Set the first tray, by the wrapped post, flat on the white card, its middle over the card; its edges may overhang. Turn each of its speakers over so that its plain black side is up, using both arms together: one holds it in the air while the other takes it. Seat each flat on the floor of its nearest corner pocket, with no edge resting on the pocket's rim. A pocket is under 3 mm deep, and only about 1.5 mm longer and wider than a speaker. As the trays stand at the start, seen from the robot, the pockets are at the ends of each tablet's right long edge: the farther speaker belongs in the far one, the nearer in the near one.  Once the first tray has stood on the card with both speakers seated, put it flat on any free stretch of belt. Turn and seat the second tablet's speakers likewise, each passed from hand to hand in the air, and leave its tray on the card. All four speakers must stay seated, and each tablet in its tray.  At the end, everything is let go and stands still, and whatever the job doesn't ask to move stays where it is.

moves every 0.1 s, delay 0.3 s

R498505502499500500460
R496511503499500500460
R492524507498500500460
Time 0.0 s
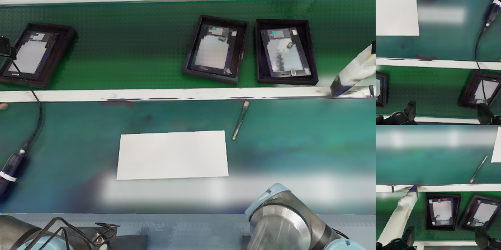C566 R589587322501588547400501501087 L404588323498588547400499499087

R488535511497500500490
R482553517495501500460
R477566521494501500465
R471581525493501499477
R467592528492501499477
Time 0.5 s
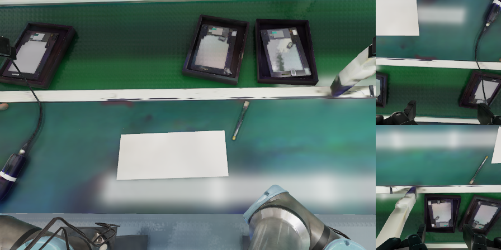C566 R587592324501589546400501501052 L404588323498588547400499499087

R465599530491501499490
R463603531491501499500
R463604534490501499500
R462604536490502499500
R464602542489502499500
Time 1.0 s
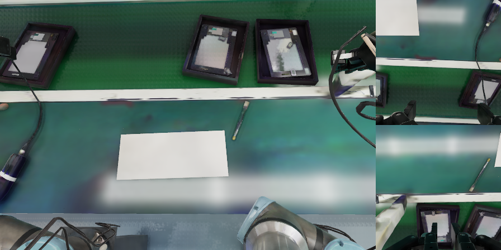C566 R579616332502592539400502502024 L404588323498588547400499499087

R465600547489502499500
R468594557488502499500
R472589566488502499500
R479574580488501499500
R484562591488501499500
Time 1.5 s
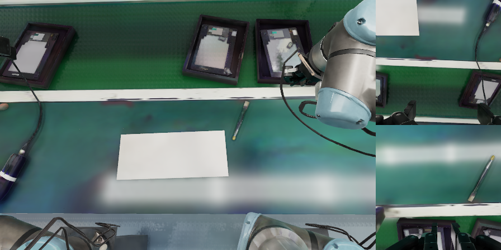C566 R569646344504596528400503503024 L404588323498588547400499499087

R490549600488501499500
R495540606488502499500
R498534609488502499500
R499530611488502499500
R500526601489501499500
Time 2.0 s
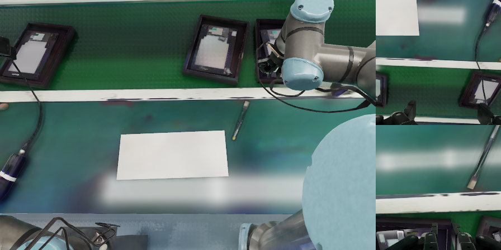C566 R562667368505599516400504504024 L404588323498588547400499499087

R500523591490501499500
R500518573492501499500
R500515558494501499500
R500511541496501500500
R500508528
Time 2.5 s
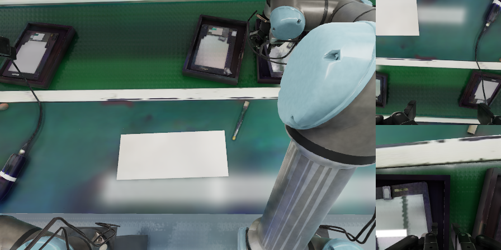C566 R562676399506600504400506505024 L404588323498588547400499499087

R500505517
R500503509
R499502505
R499501502
hold
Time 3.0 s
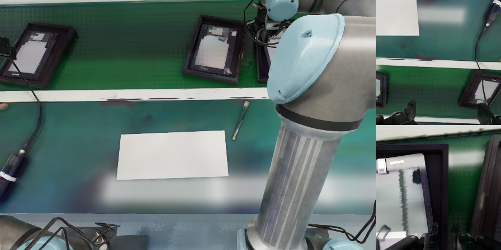C566 R562679411507600500400507506024 L404588323498588547400499499087

hold
hold
hold
R500506498
R500512496
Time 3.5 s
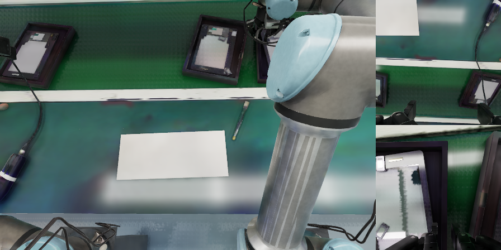C566 R562679412507600500400507506024 L404588323498588547400499499087

R500521495
R499529494
R500529495
R500527496
R500521497
R500516498
R500510499
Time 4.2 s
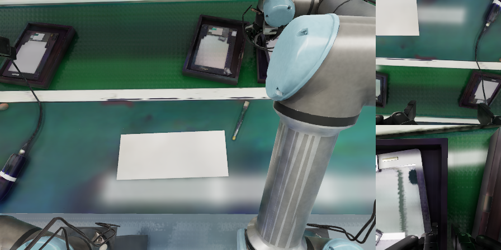C566 R561685411507600500400507506024 L404588323498588547400499499087

R500506499
R500504499
R500502499
hold
hold
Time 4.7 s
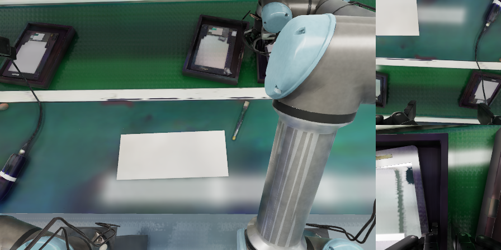C566 R561689411507600500400507506024 L404588323498588547400499499087

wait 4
R500500500500500500476
R500500501500500500476
R500500501500500500476
hold
R500500501500500500488
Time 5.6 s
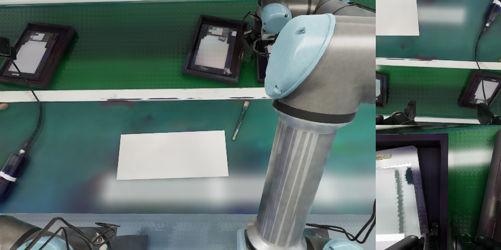C566 R561690410507600500400507506024 L404588323498588547400499499087

R500500501500500500488
R500497502500500500488
R500494503
R500488505
R500481506
R500473504
R500465501
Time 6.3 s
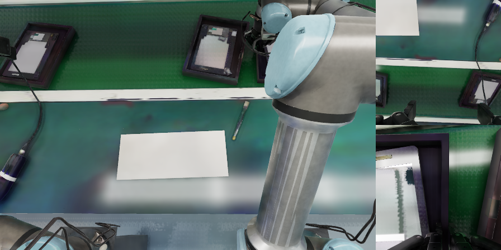C566 R561690411507600500400507506012 L404588323498588547400499499087

R496464477
R492465454500499500490
R478475430
R465483414500498500490
R448490410
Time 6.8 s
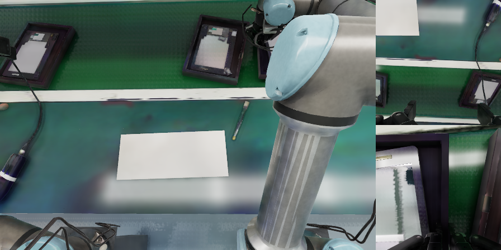C566 R561683410507600499400507506012 L404588323498588547400499499087

R434494410
R423496414501498499490
R416497418
R411498422
R408498425501498500490
